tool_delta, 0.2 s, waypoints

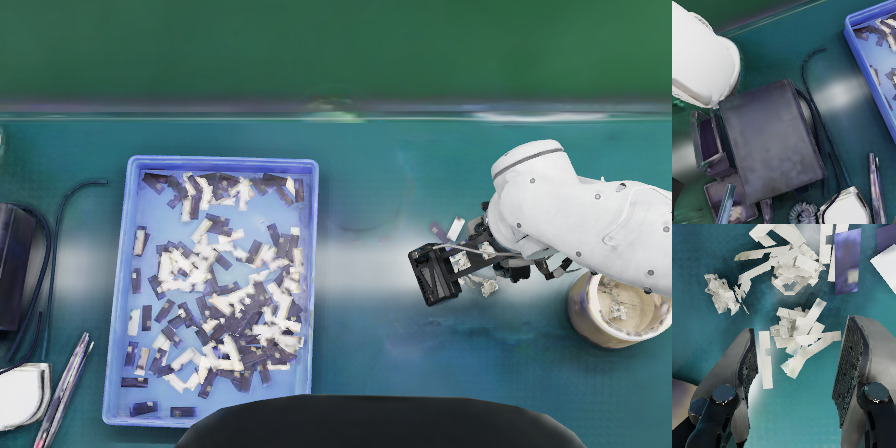R 203 955 218, 0 100 1, -34 -1 94, 44. L -448 691 175, 32 57 76, 93 -2 -38, 120. Camera 984, 0 97 26, 100 0 0

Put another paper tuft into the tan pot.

R500498513501500500456
